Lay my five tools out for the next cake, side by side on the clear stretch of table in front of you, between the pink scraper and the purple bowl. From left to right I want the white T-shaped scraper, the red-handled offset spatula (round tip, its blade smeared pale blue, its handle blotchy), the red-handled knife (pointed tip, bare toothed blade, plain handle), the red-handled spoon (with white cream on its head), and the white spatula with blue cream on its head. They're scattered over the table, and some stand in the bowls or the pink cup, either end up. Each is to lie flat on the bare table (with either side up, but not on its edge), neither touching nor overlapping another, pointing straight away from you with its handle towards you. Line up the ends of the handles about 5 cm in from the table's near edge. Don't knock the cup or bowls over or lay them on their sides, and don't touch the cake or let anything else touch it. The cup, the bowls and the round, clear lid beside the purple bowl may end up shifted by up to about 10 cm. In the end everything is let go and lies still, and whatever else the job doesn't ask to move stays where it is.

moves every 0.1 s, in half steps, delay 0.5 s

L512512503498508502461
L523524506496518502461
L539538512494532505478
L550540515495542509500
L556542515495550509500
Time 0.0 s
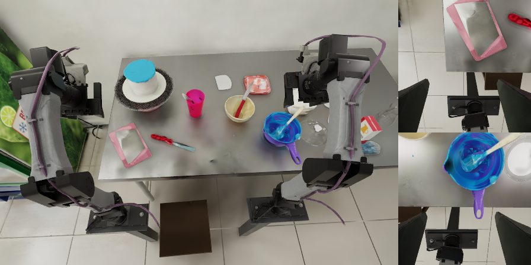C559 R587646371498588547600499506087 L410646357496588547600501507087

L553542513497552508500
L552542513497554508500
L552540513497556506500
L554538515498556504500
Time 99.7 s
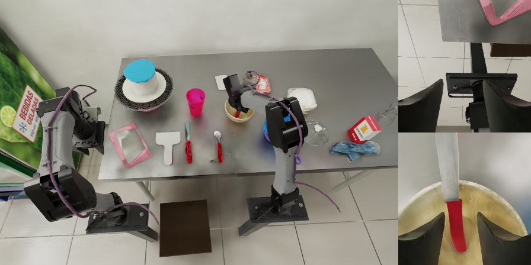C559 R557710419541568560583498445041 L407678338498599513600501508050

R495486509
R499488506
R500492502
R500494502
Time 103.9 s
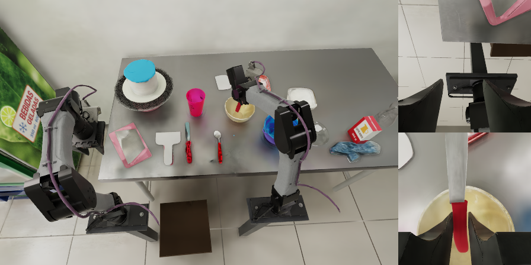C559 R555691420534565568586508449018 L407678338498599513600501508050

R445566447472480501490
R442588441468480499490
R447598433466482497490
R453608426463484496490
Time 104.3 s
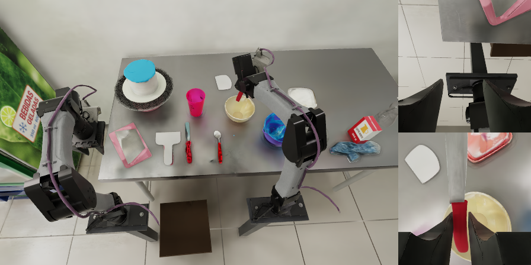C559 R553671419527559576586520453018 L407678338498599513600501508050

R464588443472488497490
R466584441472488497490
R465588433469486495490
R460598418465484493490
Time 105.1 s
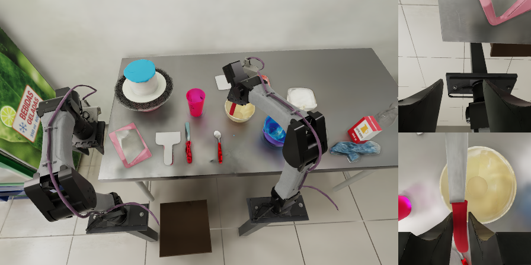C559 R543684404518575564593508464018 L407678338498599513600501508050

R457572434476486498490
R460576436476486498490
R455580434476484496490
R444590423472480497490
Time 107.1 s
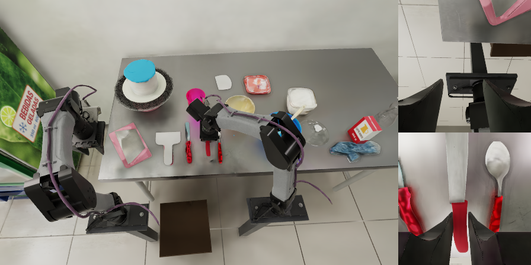C559 R512711369499594535600501499018 L407678338498599513600501508050

R488554475489490493490
R492550475489490493490
R494548477489492493490
R496544480491494493490
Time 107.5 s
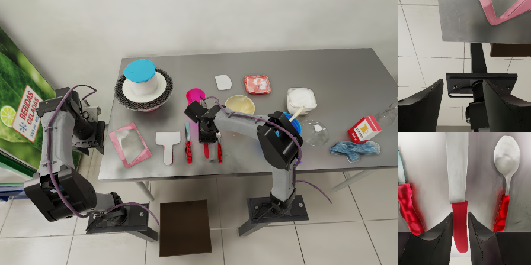C559 R510713367499594534600501501018 L407678338498599513600501508050

R496544480491494493490
R496544480491494493490
R496544480491494493490
R498536482491496495490
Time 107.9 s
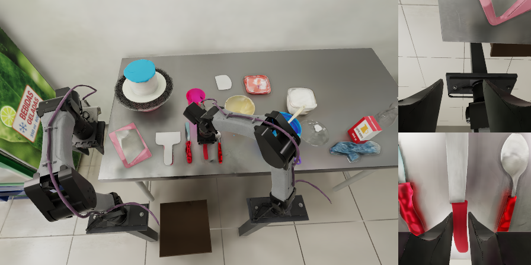C559 R509714367498594533600501503018 L407678338498599513600501508050

R501520488496498496490
R503510494
R504508496
R506508495
R508508495
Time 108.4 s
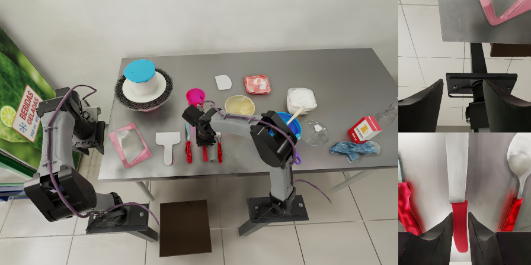C559 R509718365500595530600499505018 L407678338498599513600501508050

R506506495
R506504497
R504502498
hold
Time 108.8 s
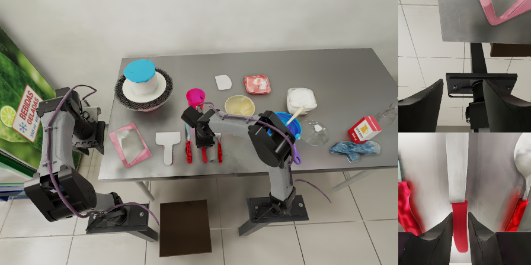C559 R508719365499595530600499505018 L407678338498599513600501508050

hold
hold
hold
R500500502500500500540
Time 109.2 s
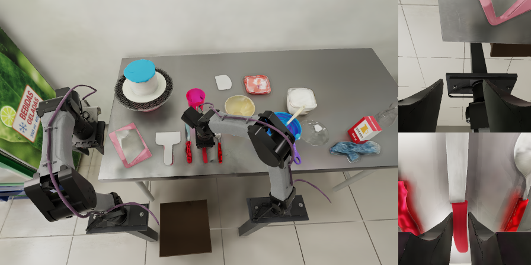C559 R509719364500596529600498505018 L407678338498599513600501508050

R500500502500500500540
R500500500500500500533
hold
hold
hold
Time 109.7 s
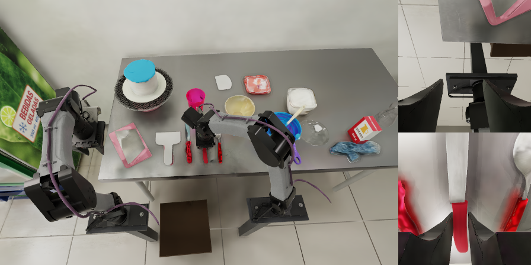C559 R509720364500596529600498505024 L407678338498599513600501508050

hold
R497478506505500506500
R495458513507500509500
R498430524511500513500
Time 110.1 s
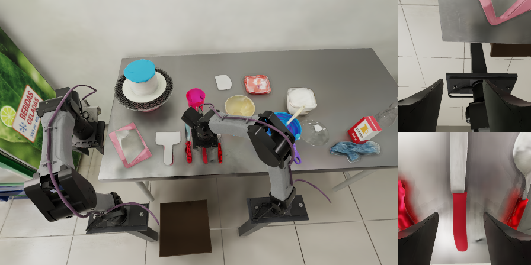C559 R509720364500596529600498505057 L407678338498599513600501508050

R501400536518502518500
R521376550521492514500
R542368564523482508500
R557384569522474498500
R561398568519468492500
R556414557517468490500
R560422558515466487500
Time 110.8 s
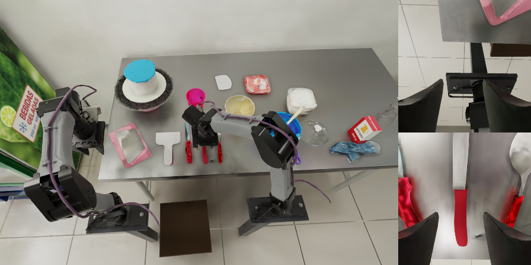C559 R511711367496594533600501508057 L407678338498599513600501508050

R566426558513466485500
R562428556513468487500
R564432556511468485500
R568432554510466483500
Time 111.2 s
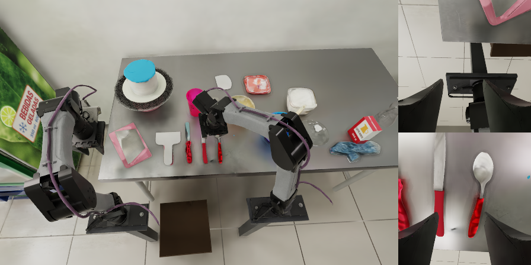C559 R520703374497593536598496519057 L407678338498599513600501508050

R564434554511468485500
R570438554507468485500
R575440551504466483500
R569444550504470483500
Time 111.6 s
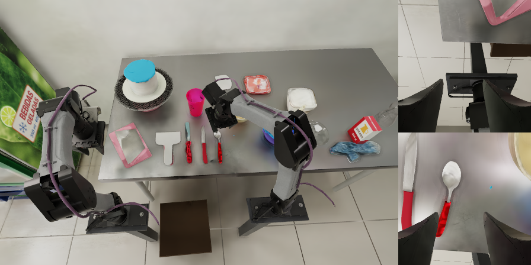C559 R530699380502594535593485534057 L407678338498599513600501508050

R571450545502468484500
R575454545500466482500
R572460541498468482500
R574462541496466482500
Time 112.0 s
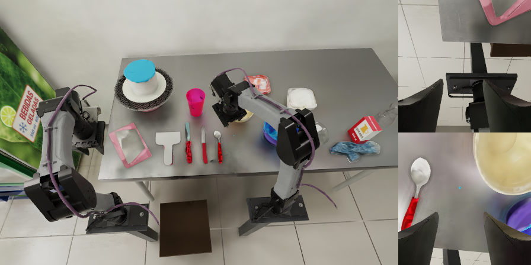C559 R542694386506594535585477547057 L407678338498599513600501508050

R578466541494464482500
R572468537494468484500
R576468535492466485500
R578468535490464483500
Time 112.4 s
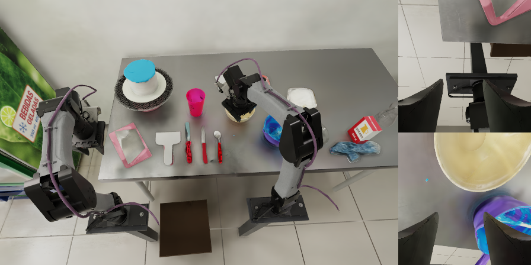C559 R555690391510594533573470561057 L407678338498599513600501508050

R571470531491468487500
R575472531489466487500
R579474528487464487500
R569478525489468489500
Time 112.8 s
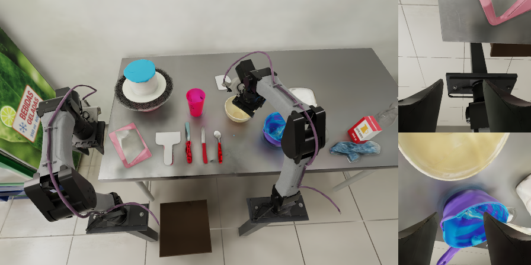C559 R566688395514594530562468572057 L407678338498599513600501508050

R573482523487466489500
R578484521485464489500
R570484519487468491500
R574488519485466493500
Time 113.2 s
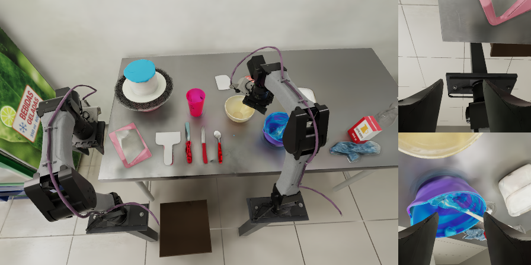C559 R578686398518595524547470583057 L407678338498599513600501508050

R576490517481464494500
R566490514485468495500
R563492512486470497500
R555490511486470499500
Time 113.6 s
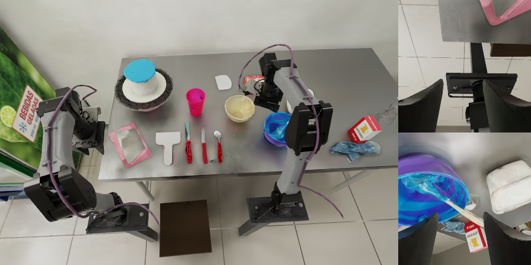C559 R590686400521596518533476591057 L407678338498599513600501508050

R553490511486472501500
R545492510490478501500
R537492508492480503500
R529490507494482505500
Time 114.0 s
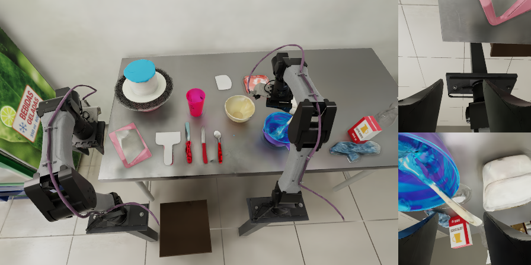C559 R601687400523597510518485597057 L407678338498599513600501508050

R527490507494484505500
R525490506494486505500
R523490506496488504500
R523490506496488504500
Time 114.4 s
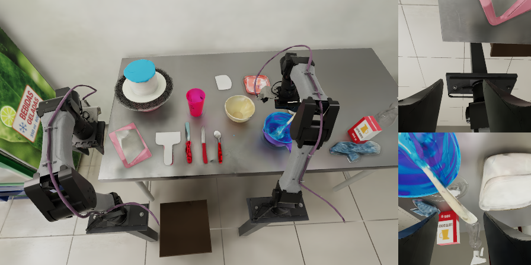C559 R609688400523597504506495600057 L407678338498599513600501508050

R525490506496488504500
R518490504498492504500
R513490505501496506500
R507488505
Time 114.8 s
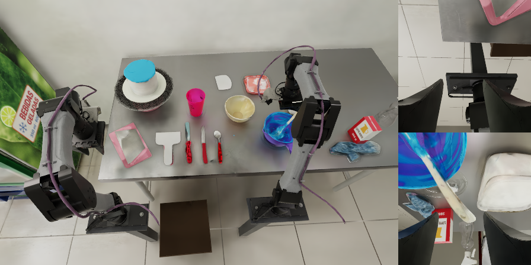C559 R612688400523597501499499600057 L407678338498599513600501508050

R507488505505500506500
R507488505
R506488503
R506488503
